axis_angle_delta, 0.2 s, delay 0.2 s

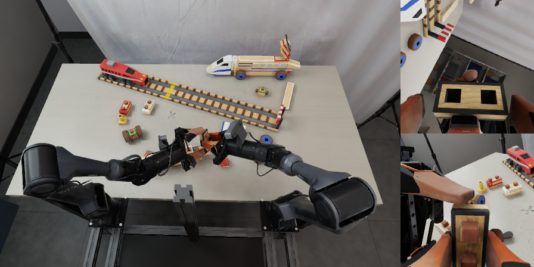R 191 -46 201, 35 90 -25, 86 -42 -29, 31. L 185 -28 203, 56 -82 -13, 38 11 92, 81. Camera -192 -49 903, 50 3 -86, 3 -100 -2

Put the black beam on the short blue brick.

right position: 0.0 0.0 0.0; rotation: -0.40 0.92 -0.03 0.1; gripper: 1.8
left position: -0.1 0.2 0.0; rotation: 0.22 -0.70 0.68 0.2; gripper: 8.4
